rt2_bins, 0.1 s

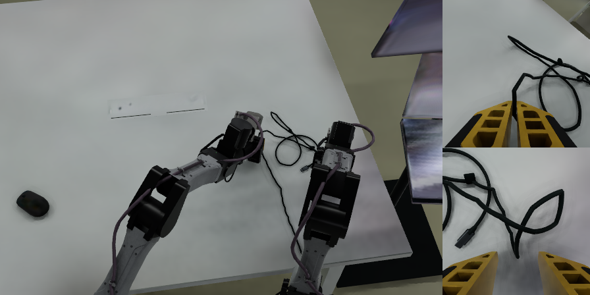R 365 -397 39, 39 -16 -91, -38 -93 0, 39. L 493 -217 45, 62 -57 -55, -54 -81 22, 3. Camera -396 1 1326, 56 -7 -82, -13 -99 0

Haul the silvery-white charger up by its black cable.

0 121 131 138 128 128 131 146 128 128 128 128 128 128 255
